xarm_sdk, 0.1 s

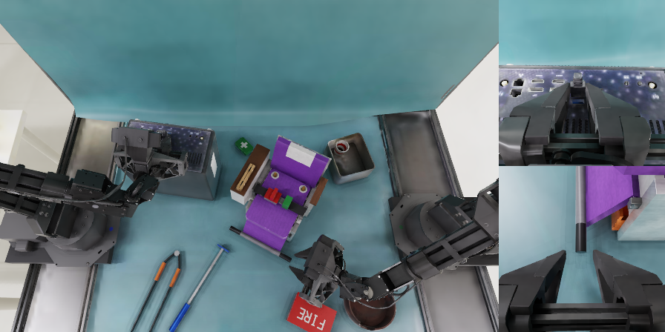R -90 -105 54, 33 62 -71, 89 -47 0, 27. L 176 223 227, 91 -10 -40, -12 -99 -3, 15. Camera -189 14 860, 42 1 -91, 1 -100 0
right.set_servo_cartesian([-90.1, -104.7, 53.9, -179.9, -44.8, 62.2])
right.set_gripper_position(315)
left.set_servo_cartesian([175.8, 223.2, 226.9, -176.4, -66.4, -10.3])
left.set_gripper_position(172)

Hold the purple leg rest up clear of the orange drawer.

right.set_servo_cartesian([-80.8, -90.5, 43.8, -179.6, -44.8, 62.3])
right.set_gripper_position(320)
left.set_servo_cartesian([175.7, 223.1, 225.7, -176.4, -66.4, -10.3])
left.set_gripper_position(377)
